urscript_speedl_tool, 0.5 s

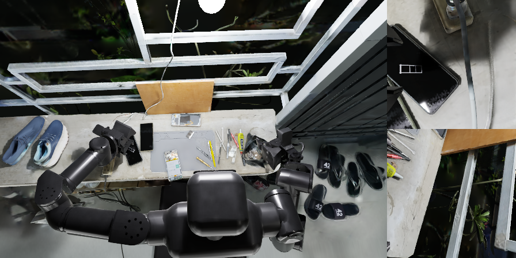R 352 1032 319, -30 57 77, 93 0 37, 105. L -358 1147 275, 0 100 -2, 44 2 90, 54. Camera 1216, 0 95 32, 100 0 0

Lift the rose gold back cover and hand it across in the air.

speedl(in_tool([0.000, 0.000, 0.000, 0.00, 0.00, 0.00]), a=5) # right
rq_move(0) # right
speedl(in_tool([0.000, 0.002, -0.006, -0.01, 0.00, 0.00]), a=5) # left
rq_move(20) # left
